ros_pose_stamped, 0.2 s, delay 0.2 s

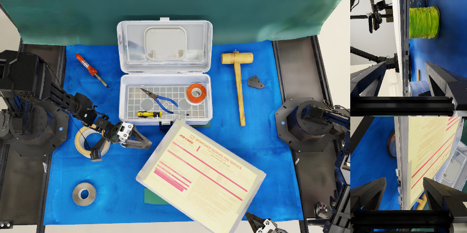R -311 -224 117, 61 56 -56, 32 47 82, 52. L -79 83 96, -41 -90 -15, 7 13 -99, 51. Camera -299 6 1001, 33 -1 -94, -2 -100 1
right_pose: {position: {x: -0.3114, y: -0.2244, z: 0.1170}, orientation: {x: 0.300, y: 0.830, z: 0.417, w: 0.214}}
right_gripper: {position: 0.0516}
left_pose: {position: {x: -0.0787, y: 0.0832, z: 0.0961}, orientation: {x: -0.166, y: -0.740, z: 0.638, w: 0.137}}
left_gripper: {position: 0.0511}

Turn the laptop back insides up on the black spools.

right_pose: {position: {x: -0.2939, y: -0.2084, z: 0.1002}, orientation: {x: 0.301, y: 0.830, z: 0.417, w: 0.215}}
right_gripper: {position: 0.0523}
left_pose: {position: {x: -0.0887, y: 0.0586, z: 0.0921}, orientation: {x: -0.166, y: -0.740, z: 0.637, w: 0.137}}
left_gripper: {position: 0.0517}
